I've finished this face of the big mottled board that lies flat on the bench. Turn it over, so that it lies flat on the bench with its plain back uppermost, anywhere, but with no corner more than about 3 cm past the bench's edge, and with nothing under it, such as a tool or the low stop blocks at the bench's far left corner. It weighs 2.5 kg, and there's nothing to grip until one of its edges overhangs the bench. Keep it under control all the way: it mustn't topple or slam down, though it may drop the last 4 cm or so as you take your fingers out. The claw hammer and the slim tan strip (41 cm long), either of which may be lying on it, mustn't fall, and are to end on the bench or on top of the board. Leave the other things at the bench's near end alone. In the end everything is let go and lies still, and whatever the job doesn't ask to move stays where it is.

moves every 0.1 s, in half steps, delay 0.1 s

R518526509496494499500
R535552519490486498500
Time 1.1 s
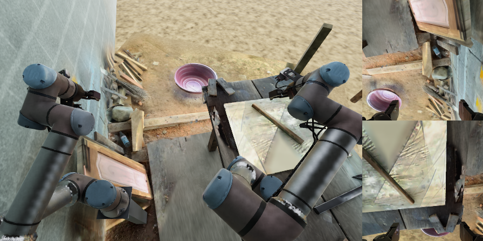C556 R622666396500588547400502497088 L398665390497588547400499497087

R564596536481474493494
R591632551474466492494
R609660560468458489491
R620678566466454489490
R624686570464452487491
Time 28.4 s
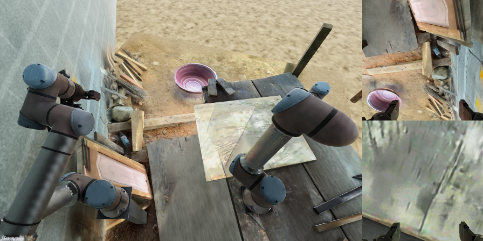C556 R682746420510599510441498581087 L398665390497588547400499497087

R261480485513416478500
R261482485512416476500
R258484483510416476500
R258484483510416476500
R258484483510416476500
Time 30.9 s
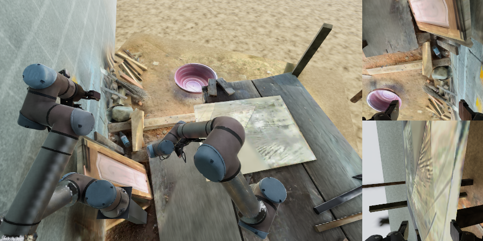C556 R531758392586521547477597498064 L398665390497588547400499497087

R500564500504494459500
R500536502503496477500
R498518500500498490500
R498508500
R498504500
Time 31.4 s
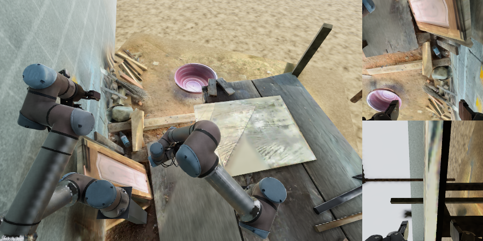C556 R532768392587500549500600500064 L398665390497588547400499497087

hold
hold
hold
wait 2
R520498513
R541498526500498500500
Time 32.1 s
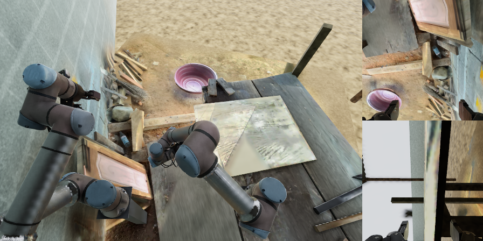C556 R531768392587500549500600500064 L398665390497588547400499497087

R565496538
R583496550
R582496546
R576496543
R555496530500500502460
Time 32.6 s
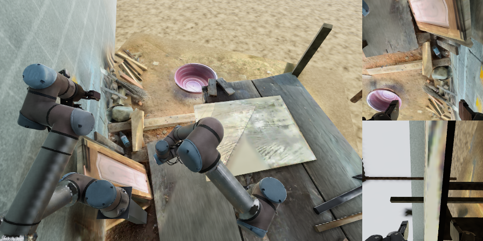C556 R540768398587500550501600500064 L398665390497588547400499497087

R536498521500500502460
R520498511500500502460
R511498506
R507498503502500500460
R504498501502500500462
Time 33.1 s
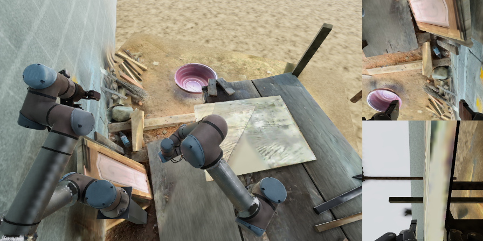C556 R545768400587500550500600500032 L398665390497588547400499497087

R502498502502500500475
R502498500500502500475
R500498500500502500481
R500500500500502500481
R500500500500500500481
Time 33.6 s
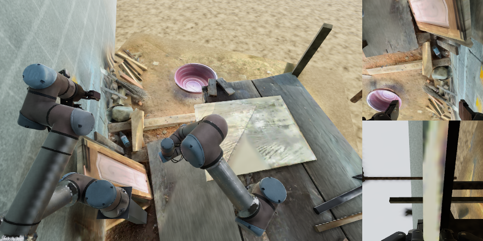C556 R546768401587500550500600500019 L398665390497588547400499497087

hold
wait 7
R500482498498502502490
R500466498497502507490
R500432498496502513490
R500406498497502519490
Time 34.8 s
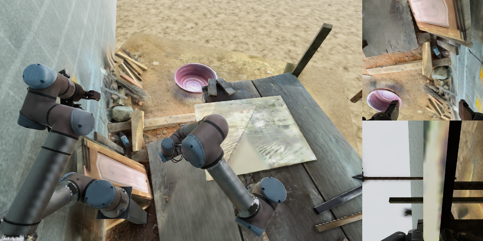C556 R546767401587501550499600500019 L398665390497588547400499497087

R494376499497502523490
R488356498498502527490
R473340496496500529490
R461332496497500531490
R446330494497500531490
